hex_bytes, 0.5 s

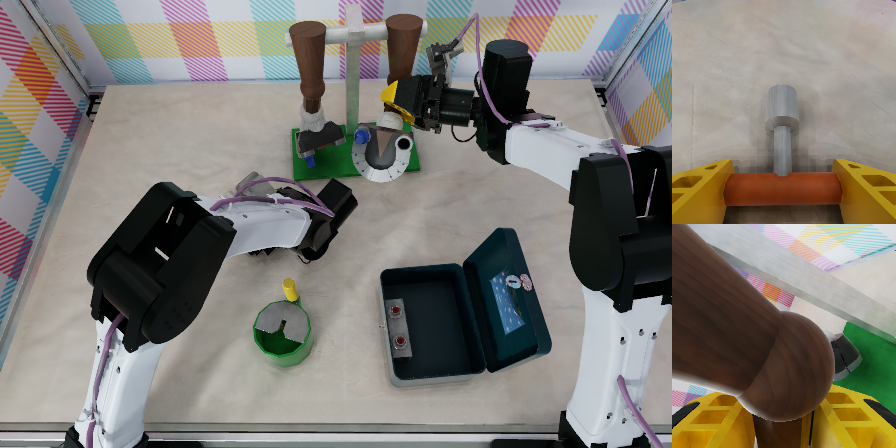R 76 526 530, -94 14 31, 26 88 39, 29. L -171 689 409, -67 48 56, 65 0 76, 64. Camera 701, -2 87 49, 100 2 0

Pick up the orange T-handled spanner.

800800800800800800FFF9DF7A773E8075F86CEC40
